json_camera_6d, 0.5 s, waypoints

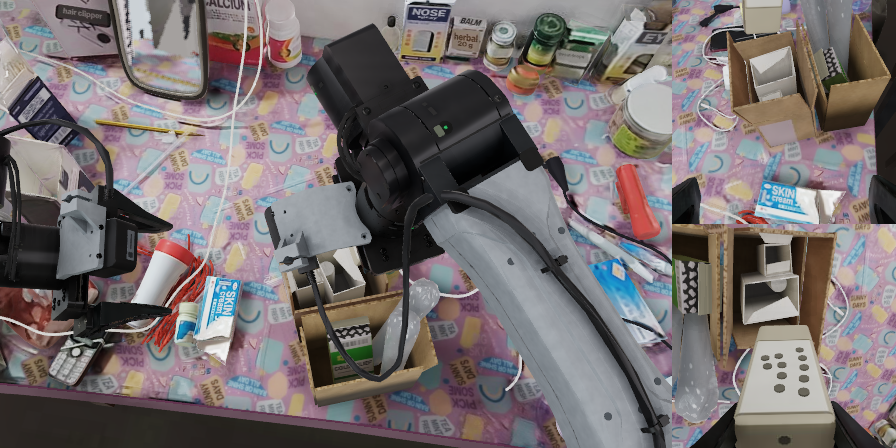R 36 3 611, -10 22 97, -31 -93 18, 42. L -176 42 634, 83 12 55, 8 94 -32, 84. Camera 811, 0 -40 -92
{"right": {"position": [0.036, 0.003, 0.611], "rotation": [-0.943, 0.287, -0.166, -0.315, -0.933, 0.175], "gripper": 0.042}, "left": {"position": [-0.176, 0.042, 0.634], "rotation": [0.559, -0.307, -0.770, 0.076, 0.944, -0.320], "gripper": 0.084}}

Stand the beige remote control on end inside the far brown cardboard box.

{"right": {"position": [0.040, 0.008, 0.627], "rotation": [-0.944, 0.304, -0.125, -0.326, -0.918, 0.228], "gripper": 0.000}, "left": {"position": [-0.178, 0.046, 0.638], "rotation": [0.562, -0.350, -0.749, 0.089, 0.926, -0.366], "gripper": 0.084}}
